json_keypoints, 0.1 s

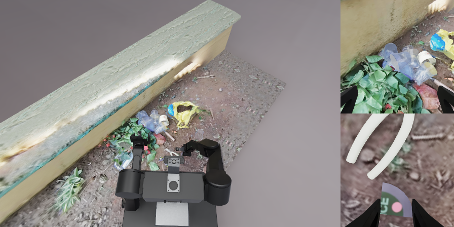R 403 -109 39, 1 24 -97, 100 3 2, 39. L 439 238 325, 92 1 -38, 0 -100 -4, 99. Camera -165 29 1596, 53 0 -85, 3 -100 2
{"right": {"points": [401.2, -138.1, 155.0, 373.4, -110.1, 38.0, 431.8, -108.1, 39.2]}, "left": {"points": [327.8, 236.8, 371.2, 438.5, 179.0, 322.8, 438.6, 297.9, 327.3]}}

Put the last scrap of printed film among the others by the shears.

{"right": {"points": [401.8, -141.2, 155.9, 377.2, -113.0, 38.9, 429.6, -111.5, 40.0]}}
